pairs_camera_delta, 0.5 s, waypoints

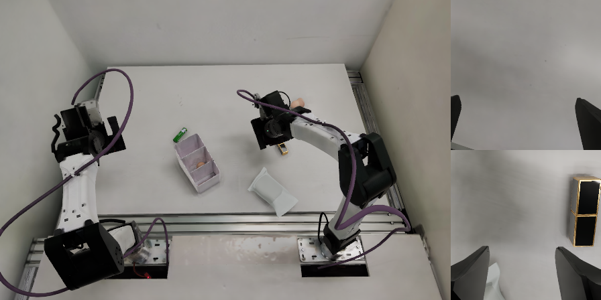R 150 -27 997, -14 7 99, 94 -31 15, 54. L -378 -11 880, -23 -19 95, 95 -26 17, 90. Camera 939, -1 -50 -86

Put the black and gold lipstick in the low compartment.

R: position x=+64 y=-5 z=+32 rotation rx=+1.2 ry=-0.9 rz=+1.4 grip=+1 | L: position x=+0 y=+0 z=+0 rotation rx=+0.0 ry=+0.0 rz=-0.1
